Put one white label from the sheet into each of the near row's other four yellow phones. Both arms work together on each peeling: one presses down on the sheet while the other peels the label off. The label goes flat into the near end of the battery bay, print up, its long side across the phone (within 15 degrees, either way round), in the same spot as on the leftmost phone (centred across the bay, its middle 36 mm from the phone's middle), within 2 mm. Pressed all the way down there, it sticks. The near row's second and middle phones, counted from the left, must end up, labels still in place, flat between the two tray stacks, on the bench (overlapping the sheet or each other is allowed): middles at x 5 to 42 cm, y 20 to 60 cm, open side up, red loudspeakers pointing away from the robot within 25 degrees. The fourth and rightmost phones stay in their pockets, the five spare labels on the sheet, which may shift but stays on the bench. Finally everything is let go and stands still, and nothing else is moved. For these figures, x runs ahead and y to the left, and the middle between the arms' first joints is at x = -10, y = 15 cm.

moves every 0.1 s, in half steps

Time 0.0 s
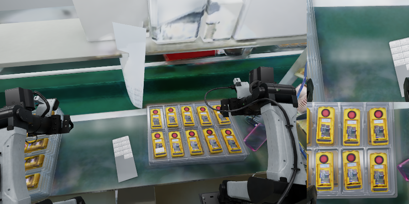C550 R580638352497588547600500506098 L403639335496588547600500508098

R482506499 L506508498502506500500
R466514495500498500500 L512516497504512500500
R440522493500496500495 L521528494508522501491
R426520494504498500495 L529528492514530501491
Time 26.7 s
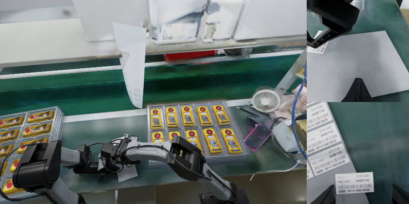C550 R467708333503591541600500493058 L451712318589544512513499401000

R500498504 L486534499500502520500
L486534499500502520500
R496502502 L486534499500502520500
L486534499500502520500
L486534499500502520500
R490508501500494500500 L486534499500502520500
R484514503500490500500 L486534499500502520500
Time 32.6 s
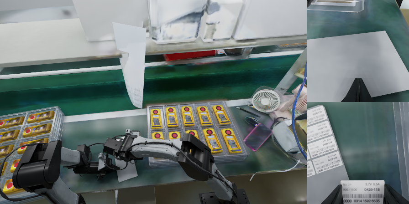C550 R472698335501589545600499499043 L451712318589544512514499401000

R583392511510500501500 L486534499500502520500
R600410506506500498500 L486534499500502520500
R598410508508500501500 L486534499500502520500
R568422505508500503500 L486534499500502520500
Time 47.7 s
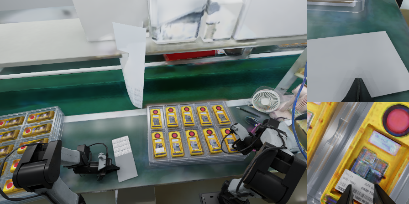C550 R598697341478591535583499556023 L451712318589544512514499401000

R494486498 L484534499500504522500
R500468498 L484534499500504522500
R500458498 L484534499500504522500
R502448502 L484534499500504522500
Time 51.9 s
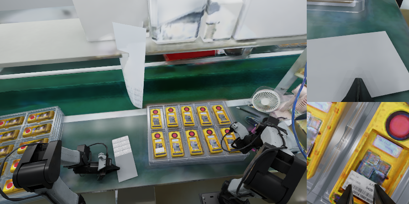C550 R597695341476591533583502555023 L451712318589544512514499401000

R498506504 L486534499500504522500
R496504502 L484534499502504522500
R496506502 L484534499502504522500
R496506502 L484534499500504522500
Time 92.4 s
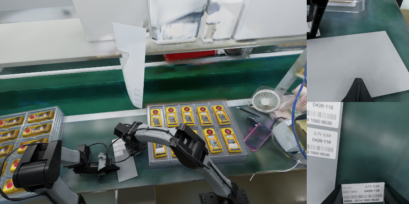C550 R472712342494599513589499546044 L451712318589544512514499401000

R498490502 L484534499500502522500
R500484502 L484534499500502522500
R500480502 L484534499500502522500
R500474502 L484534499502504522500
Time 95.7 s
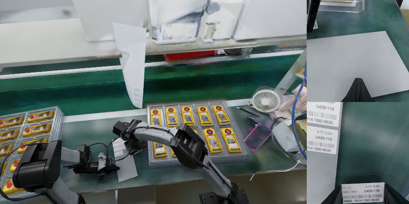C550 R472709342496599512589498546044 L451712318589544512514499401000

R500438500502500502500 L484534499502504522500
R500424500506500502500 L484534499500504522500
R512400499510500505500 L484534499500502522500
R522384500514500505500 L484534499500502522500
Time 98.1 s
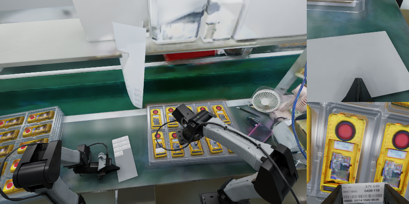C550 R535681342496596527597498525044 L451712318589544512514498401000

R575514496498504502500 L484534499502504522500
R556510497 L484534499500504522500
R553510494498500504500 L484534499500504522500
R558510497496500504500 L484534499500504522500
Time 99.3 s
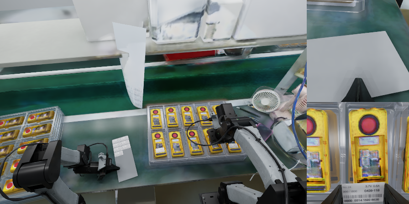C550 R570682342500596529600497509044 L451712318589544512514498401000

R526538498486494505500 L484534499500504522500
R516534499488496505500 L484534499500504522500
R502536500486494505500 L484534499500504522500
R494536504486494505500 L484534499500504522500
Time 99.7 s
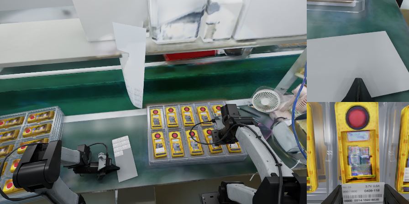C550 R574685341501597524600497509044 L451712318589544512514498401000

R494538504486494505500 L484534499500504522500
R494532504488496505500 L484534499500504522500
R494530502490498505500 L484534499500504522500
R492530501490498505500 L484534499500504522500
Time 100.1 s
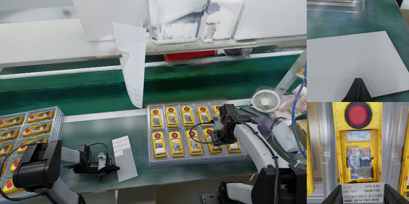C550 R574688342501598520599497511044 L451712318589544512514498401000

R492530501488498505500 L484534499500504522500
R492532499488498505500 L484534499500504522500
R492530499488498505500 L484534499500504522500
R494524500490498505500 L484534499502504522500
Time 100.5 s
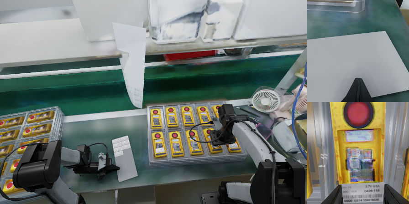C550 R574691342501599517599497511044 L451712318589544512514498401000

R492520499492498505500 L486534499502504522500
R492518499494498505500 L484534499500504522500
R492516499494498505500 L484534499500502522500
R492516499494498505500 L484534499500504522500
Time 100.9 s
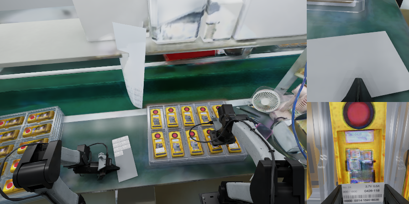C550 R574691342501599516599498511044 L451712318589544512514498401000

R492516497494498505500 L484534499502504522500
R494512498496498506500 L484534499500502522500
R494508498 L484534499500504522500
R496504500 L484534499500504522500
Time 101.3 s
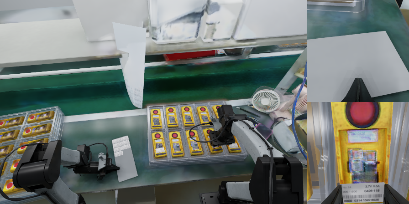C550 R574693342499599514599500511044 L451712318589544512514498401000

L484534499502502522500
L484534499502504522500
L484534499500504522500
L484534499500504522500
R504502498498504498500 L484534499500504522500
R508504499 L484534499500502522500
R508506499 L484534499500502522500
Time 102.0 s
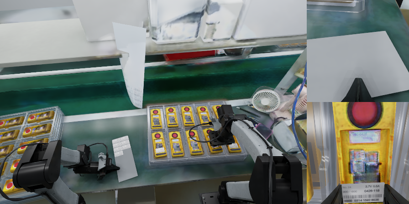C550 R573693342498599513599501511044 L451712318589544512514498401000

R506508498 L484534499502504522500
R504510498 L484534499502504522500
R504512500 L484534499502504522500
R504510502 L486534499500504522500
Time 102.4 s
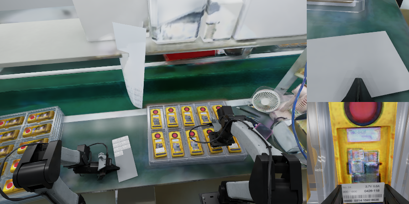C550 R574695341498599513599501511044 L451712318589544512514498401000

R504508502 L484534499500502522500
R504506502 L484534499500504522500
R504506502 L484534499502504522500
R504504502 L484534499502504520500
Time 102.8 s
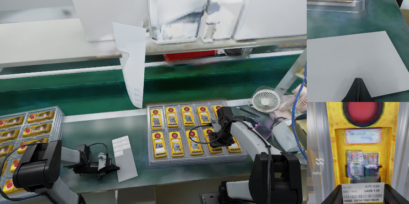C550 R574696341498599513599501511044 L451712318589544512514498401000

R504502502 L484534499500502522500
L486534499500504522500
L484534499500502522500
L484534499502504522500
L484534499502504522500
L484534499500504522500
L484534499500502522500
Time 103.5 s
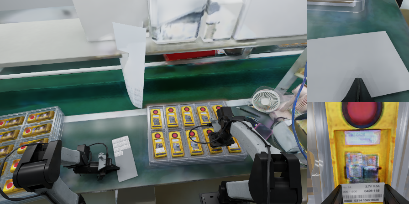C550 R574696342498599513599500511044 L451712318589544512514499401000

R502500498500502500514 L484534499500502522500
R502498498500502500511 L484534499500502522500
R500488500500498500506 L484534499502504522500
R500478500500496500500 L486534499502504522500
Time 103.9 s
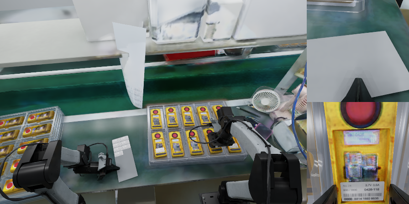C550 R574696342498599513599500510055 L451712318589544512514499401000

R500466500500484500500 L484534499500504522500
R500456504502472500500 L484534499500502522500
R498456502504462500500 L484534499500502522500
R494464496502456500500 L486534499500502522500
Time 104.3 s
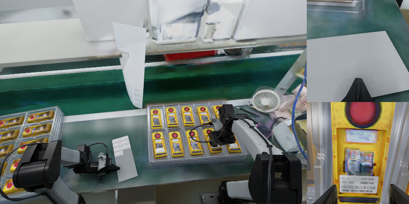C550 R575693342498599512598499518055 L451712318589544512514499401000

R491476493502452502485 L484534499502504522500
R488480497504450504485 L484534499502504522500
R490488501504450504475 L484534499502504522500
R490494503506448504482 L484534499500502522500
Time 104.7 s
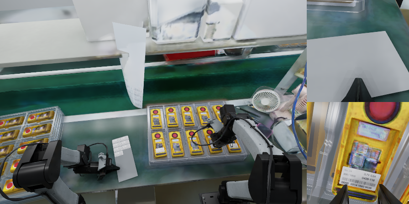C550 R575693340496599510592499540028 L451712318589544512514499401000

R490504503504450504491 L484534499500502522500
R490512501504456506500 L484534499500504522500
R488514501502466506500 L484534499502504522500
R488518499502476506500 L484534499500504522500
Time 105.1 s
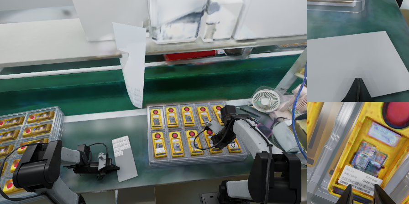C550 R575695340494599510583499556023 L451712318589544512514499401000

R488516503502484506500 L484534499500502522500
R490512503504490506500 L484534499500502522500
R490510503502494506500 L484534499500502522500
R490510503502494506500 L486534499502504522500
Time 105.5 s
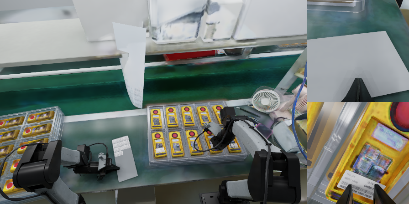C550 R575697340494599510581499558023 L451712318589544512514499401000

R490512503502494506500 L484534499502504522500
R490514501502494506500 L484534499502504522500
R490510501502496506500 L484534499500502522500
R490506501502496506500 L484534499500502522500
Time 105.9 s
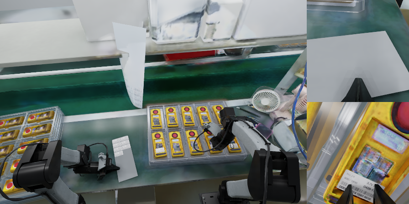C550 R575698340494599510581499559023 L451712318589544512514499401000

R490506501502496506500 L486534499500504522500
R490506501502496506500 L484534499502504522500
R490506501502496506500 L484534499502504522500
R490506501502496506500 L484534499500502522500
R490506501502496506500 L484534499500502522500
R490506501502496506500 L484534499500502522500
R492492501502496506500 L484534499502504522500
R494476500502496506500 L484534499502504522500
R490450501502496506500 L484534499500504522500
R486426501502496506500 L484534499500502522500
R457422505505500506500 L484534499500502522500
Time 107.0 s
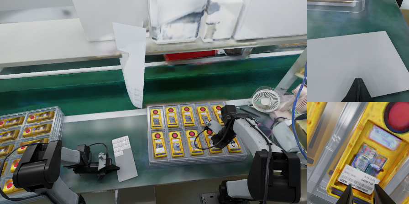C550 R575693342493599511581499558023 L451712318589544512514499401000

R432434503507502509500 L484534499500502522500
R414450495505506510500 L484534499502504522500
R408462497505510510500 L484534499502504522500
R407468503509514511500 L484534499500504522500
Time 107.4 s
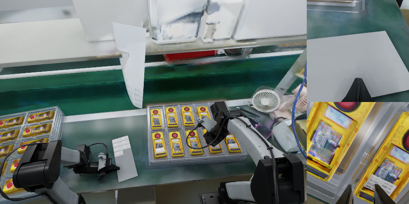C550 R562688341491599512581500558023 L451712318589544512514499401000

R405470508511516511500 L484534499500502522500
R433472513513516509500 L484534499500502522500
R434472521515518509513 L484534499500502522500
R426470524517518509513 L484534499502504522500
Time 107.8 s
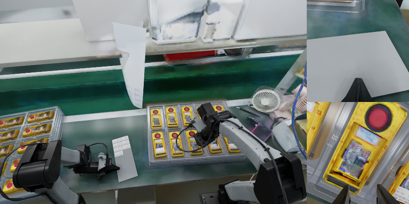C550 R551687340490598514584501554032 L451712318589544512514499401000

R408470525517514511508 L484534499502504522500
R428472524515512509500 L484534499500502522500
R430476526515516509505 L484534499500502522500
R424478526515516509505 L484534499500502520500
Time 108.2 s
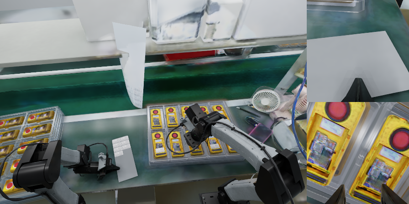C550 R540686341488597519586501550039 L451712318589544512514499401000

R406476526517514509500 L484534499502504522500
R426476526515512509500 L484534499502504522500
R425474528515514509505 L484534499500502522500
R420474528515516509505 L484534499500502522500
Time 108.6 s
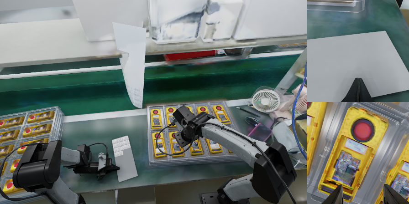C550 R530686342488597523588500547043 L451712318589544512514499401000

R402474526517514511500 L484534499500502522500
R422476524515512511500 L484534499502504522500
R426474524515514509505 L484534499502504522500
R420472526517514509505 L484534499500504522500
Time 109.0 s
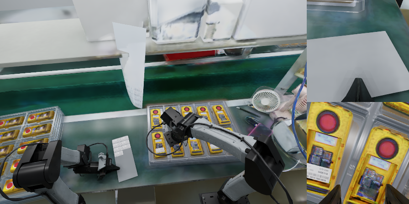C550 R519685344487595527590500543047 L451712318589544512514499401000

R400472524519512510500 L484534499500502522500
R422476520515510509500 L484534499500502522500
R424476522515512509505 L484534499500502522500
R420474524515514509505 L484534499502504522500
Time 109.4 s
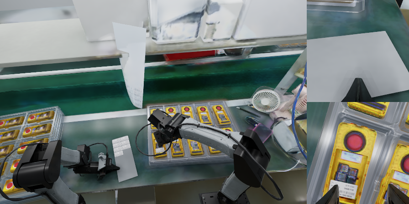C550 R506684346487594532592500538052 L451712318589544512514499401000

R402474522517512509500 L484534499502504522500
R422478516515510509500 L484534499500504522500
R426482516515510509505 L484534499500502522500
R422482518515512507505 L484534499500502522500
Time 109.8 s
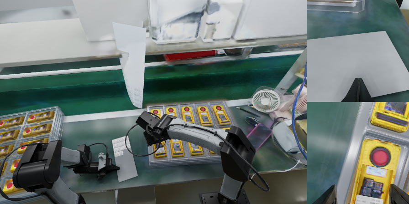C550 R495684347487592537594500535056 L451712318589544512514499401000

R402482520515510507500 L484534499500502522500
R423484514513508507500 L484534499502504522500
R433500509510506505500 L484534499502504522500
R435512511508506503500 L484534499500504522500
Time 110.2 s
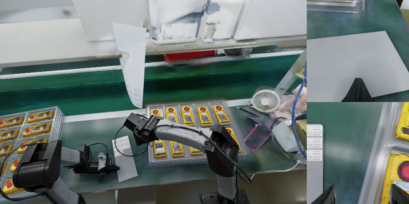C550 R483685349486590541595500532057 L451712318589544512514499401000

R417522513508506503500 L484534499500502522500
R433516507508502503500 L484534499500502522500
R437520505506502502500 L484534499500504522500
R433520509508502505500 L484534499502504522500
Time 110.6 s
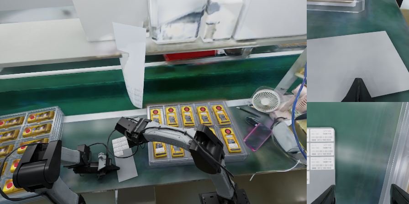C550 R475691349488590541595499531058 L451712318589544512514499401000

R417526513508502505500 L484534499500502522500
R435524507506500502500 L484534499500502522500
R446530502502500502500 L484534499500502522500
R456528500 L484534499502504522500
